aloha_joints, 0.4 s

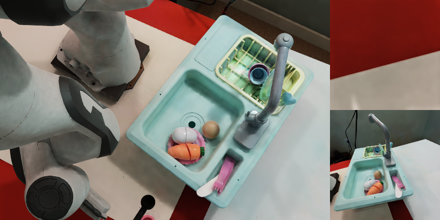R joints -62 19 -14 -160 -31 169 102, 85 -310 37, -20 8 -98, -96 18 21, 44. Camera 300 -257 828, -14 25 -96, 87 49 0
[-1.076, 0.335, -0.239, -2.787, -0.538, 2.957, 1.775, 0.57]

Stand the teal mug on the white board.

[-1.082, 0.341, -0.238, -2.784, -0.545, 2.963, 1.781, 0.53]
